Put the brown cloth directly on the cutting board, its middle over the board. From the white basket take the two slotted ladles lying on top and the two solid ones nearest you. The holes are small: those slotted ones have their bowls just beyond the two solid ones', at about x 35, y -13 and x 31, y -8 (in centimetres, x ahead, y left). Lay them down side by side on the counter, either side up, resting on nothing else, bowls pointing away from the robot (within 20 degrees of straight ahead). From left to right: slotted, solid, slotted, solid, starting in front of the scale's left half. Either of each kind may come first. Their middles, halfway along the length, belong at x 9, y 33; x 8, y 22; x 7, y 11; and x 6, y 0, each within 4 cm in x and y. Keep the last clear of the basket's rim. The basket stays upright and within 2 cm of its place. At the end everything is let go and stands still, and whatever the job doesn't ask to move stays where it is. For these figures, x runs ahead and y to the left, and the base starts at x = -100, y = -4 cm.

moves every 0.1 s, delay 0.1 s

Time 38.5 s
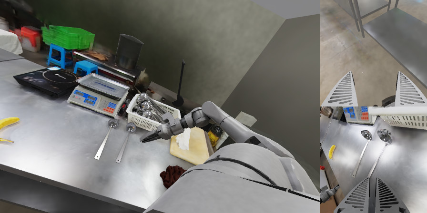C528 R531630389441581502571550549016e605554316 L383709278462585536571502570119e462606187 E452539

R525484538521482492500
R525487542521482492500
R524487547522482492500
R525487548523482492500
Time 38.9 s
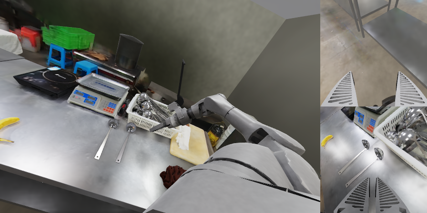C528 R542624408449585514559522578016e606547317 L383709278462585536571502570119e462606187 E452539

R525486549523482493500
R524485550523482493500
R522486549522483493500e491505510
R520489547521483493500e488507513
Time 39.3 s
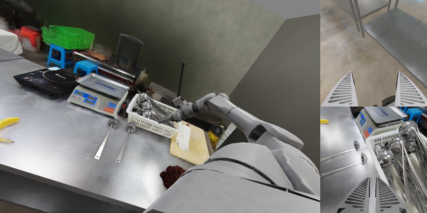C528 R553619428453584529538490592016e604546320 L383709278462585536571502570119e462606187 E452539

R505495544516487496500
R493506537512491498500
R490503522507496500500
R493495510503499501500
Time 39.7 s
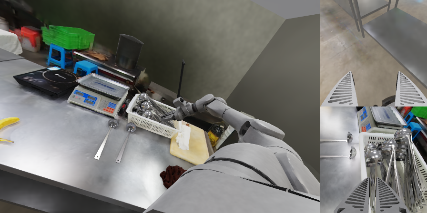C528 R554621442453581536525473593016e600547324 L383709278462585536571502570119e462606187 E452539

R496496503
R498497502
R498498501
R498498501
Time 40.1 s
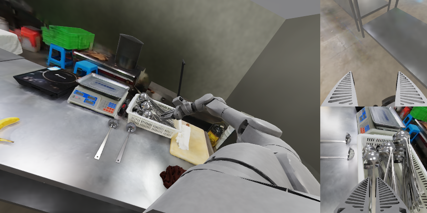C528 R553620442452580537525473593016e599547325 L383709278462585536571502570119e462606187 E452539

R498498501
hold
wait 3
R496508503500499498500
R491515507
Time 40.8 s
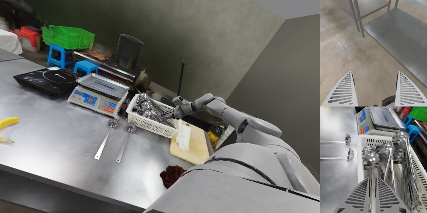C528 R553621443453581536525473593016e598547326 L383709278462585536571502570119e462606187 E452539

R490512508500499498500
R492506508
R494504506501499498500
R496503504e497506503
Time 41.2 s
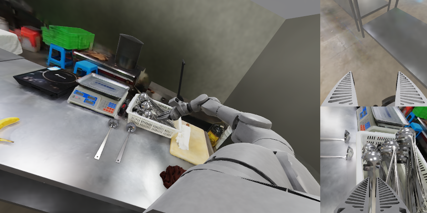C528 R550626445454582536523472593016e595546329 L383709278462585536571502570119e462606187 E452539

R497504503e497507502
R493497507
R494498506
R496502504
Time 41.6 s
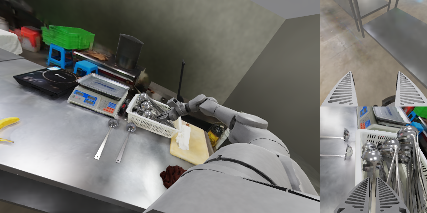C528 R549628446455582535523472593016e594548330 L383709278462585536571502570119e462606187 E452539

R496503504
R494499506
R494498506
R495499505
